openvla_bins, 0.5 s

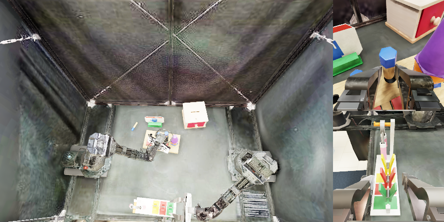R 26 498 966, -85 15 50, 10 -89 44, 46. L -5 164 1231, 46 -47 75, 85 48 -22, 21. Camera 1239, -1 -44 -90

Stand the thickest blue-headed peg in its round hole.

128 128 128 128 128 128 221 128 132 134 128 128 128 0
